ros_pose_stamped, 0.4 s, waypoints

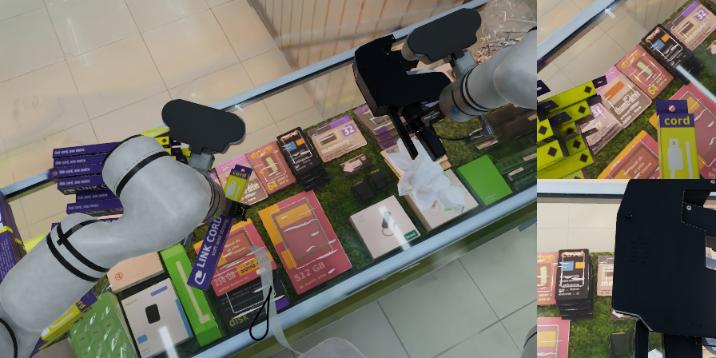R 367 -362 88, 31 -11 -94, -2 -99 11, 28. L 373 -5 79, 22 -21 -95, -69 -73 0, 24. Camera 118 43 743, 37 -18 -91, -43 -90 0
right_pose: {position: {x: 0.3673, y: -0.3617, z: 0.0879}, orientation: {x: 0.986, y: 0.000, z: 0.159, w: 0.054}}
right_gripper: {position: 0.0282}
left_pose: {position: {x: 0.3727, y: -0.0053, z: 0.0788}, orientation: {x: 0.918, y: -0.365, z: 0.144, w: 0.058}}
left_gripper: {position: 0.0240}

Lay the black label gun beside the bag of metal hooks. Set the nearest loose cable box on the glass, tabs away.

right_pose: {position: {x: 0.3968, y: -0.4432, z: 0.0732}, orientation: {x: 0.984, y: 0.037, z: 0.167, w: 0.043}}
right_gripper: {position: 0.0000}
left_pose: {position: {x: 0.3720, y: -0.0502, z: 0.0646}, orientation: {x: 0.975, y: -0.162, z: 0.151, w: 0.024}}
left_gripper: {position: 0.0000}
